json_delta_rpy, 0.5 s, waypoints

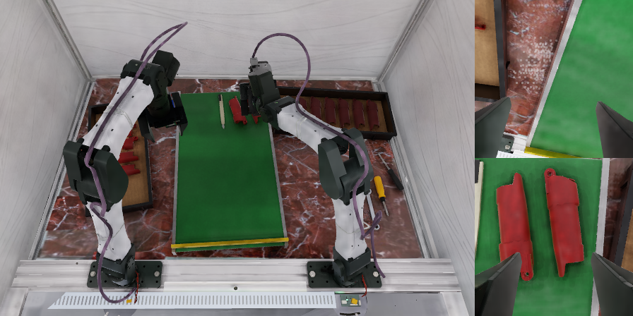R 519 -66 122, 80 13 -59, 16 -99 0, 63. L 359 200 182, 21 8 -97, 31 -95 -1, 74. Camera -182 6 952, 51 -1 -86, 0 -100 1

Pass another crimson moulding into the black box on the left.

{"right": {"position": {"x": -8.8, "y": 50.3, "z": -15.3}, "rotation": {"roll": 0.7, "pitch": -6.7, "yaw": 7.3}, "grip": 0.71}, "left": {"position": {"x": -0.2, "y": 0.0, "z": 0.9}, "rotation": {"roll": -0.6, "pitch": 0.1, "yaw": 0.4}}}
